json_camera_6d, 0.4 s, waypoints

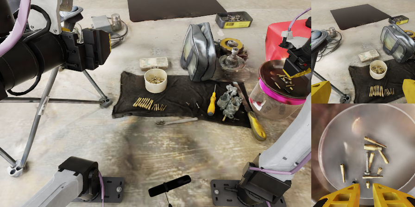R 446 -95 555, 5 57 82, 98 -19 7, 14. L -145 -135 344, 26 -53 81, 96 21 -18, 79. Camera 567, -1 -61 -79
{"right": {"position": [0.446, -0.095, 0.555], "rotation": [-0.195, -0.801, 0.565, 0.980, -0.188, 0.072], "gripper": 0.014}, "left": {"position": [-0.145, -0.135, 0.344], "rotation": [0.076, -0.824, -0.562, 0.962, 0.209, -0.176], "gripper": 0.079}}

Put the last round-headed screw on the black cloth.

{"right": {"position": [0.449, -0.076, 0.582], "rotation": [-0.195, -0.808, 0.556, 0.979, -0.192, 0.063], "gripper": 0.014}, "left": {"position": [-0.145, -0.135, 0.344], "rotation": [0.077, -0.824, -0.562, 0.962, 0.210, -0.176], "gripper": 0.080}}
